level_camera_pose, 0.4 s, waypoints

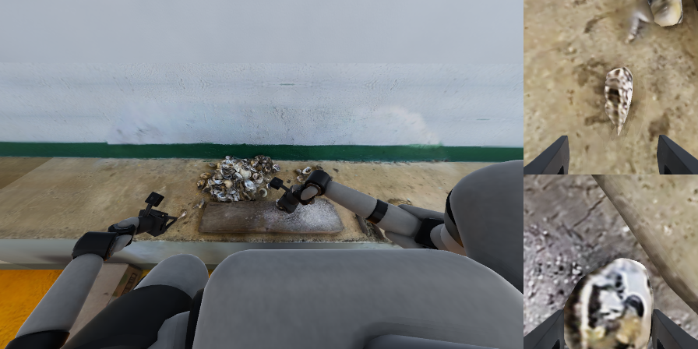R 91 562 358, -34 91 24, 59 0 81, 46. L -378 554 292, 26 74 62, 92 0 -38, 46. Base. Camera 612, 0 72 70, 100 0 0
R523641339466591524559500581046 L406639323526574562592500462046 B500500500

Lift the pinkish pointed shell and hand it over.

R523635339466591524559501581000 L406638323526574562592500462046
